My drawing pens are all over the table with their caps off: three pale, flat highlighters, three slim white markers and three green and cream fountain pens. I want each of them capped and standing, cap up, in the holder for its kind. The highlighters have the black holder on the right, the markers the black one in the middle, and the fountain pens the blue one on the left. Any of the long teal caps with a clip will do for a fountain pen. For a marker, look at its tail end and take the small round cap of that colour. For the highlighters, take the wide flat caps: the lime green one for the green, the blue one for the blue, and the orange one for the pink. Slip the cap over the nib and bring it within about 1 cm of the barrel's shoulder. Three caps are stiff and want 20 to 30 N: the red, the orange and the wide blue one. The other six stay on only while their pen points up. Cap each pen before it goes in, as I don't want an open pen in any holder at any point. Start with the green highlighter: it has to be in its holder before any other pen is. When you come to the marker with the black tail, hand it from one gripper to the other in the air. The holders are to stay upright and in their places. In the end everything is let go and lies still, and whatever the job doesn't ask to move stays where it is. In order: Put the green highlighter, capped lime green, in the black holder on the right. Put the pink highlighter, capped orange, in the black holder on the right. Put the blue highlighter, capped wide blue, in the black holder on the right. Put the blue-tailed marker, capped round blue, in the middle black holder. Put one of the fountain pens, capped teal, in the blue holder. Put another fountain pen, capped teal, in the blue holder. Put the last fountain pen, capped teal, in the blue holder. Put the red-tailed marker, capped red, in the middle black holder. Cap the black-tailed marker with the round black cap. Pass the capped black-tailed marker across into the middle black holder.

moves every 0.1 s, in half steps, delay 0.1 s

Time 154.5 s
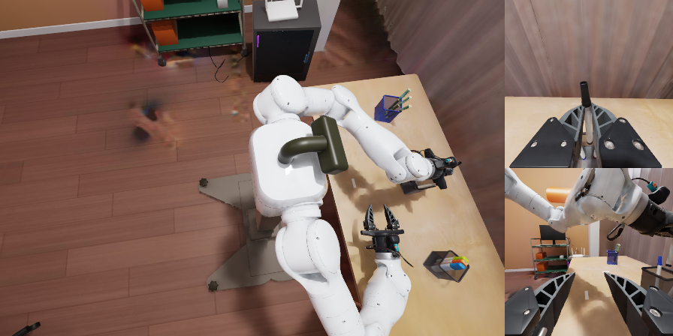C571 R620732294497498600600500503049e569683197 L687717325590540517518500402010e579692376

L503496504
L502496500
L502496500
L502496500
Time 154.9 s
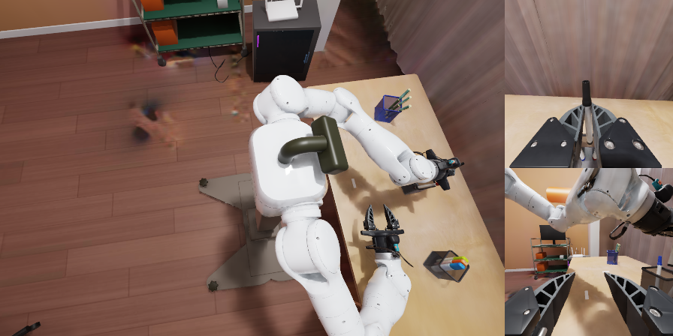C571 R620732294497498600600500503049e569683197 L688717325589541519520501402010e580691374

hold
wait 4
L498514500503504504490
L498528502505506509490
L496558501505504507490
